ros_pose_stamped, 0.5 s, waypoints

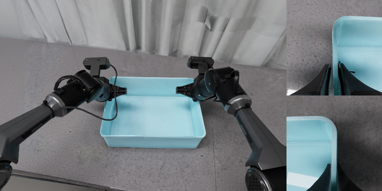R 475 -133 69, 45 10 -89, 14 -99 -4, 3. L 428 169 74, 56 0 -83, 13 -99 9, 7. Camera 3 -29 636, 62 11 -78, 17 -99 0
right_pose: {position: {x: 0.4750, y: -0.1332, z: 0.0688}, orientation: {x: -0.970, y: -0.064, z: -0.234, w: 0.034}}
right_gripper: {position: 0.0033}
left_pose: {position: {x: 0.4276, y: 0.1688, z: 0.0741}, orientation: {x: 0.953, y: 0.077, z: 0.293, w: 0.022}}
left_gripper: {position: 0.0074}

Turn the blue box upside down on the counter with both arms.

right_pose: {position: {x: 0.4739, y: -0.1332, z: 0.0710}, orientation: {x: -0.970, y: -0.061, z: -0.232, w: 0.036}}
right_gripper: {position: 0.0000}
left_pose: {position: {x: 0.4270, y: 0.1698, z: 0.0792}, orientation: {x: 0.952, y: 0.078, z: 0.295, w: 0.023}}
left_gripper: {position: 0.0000}
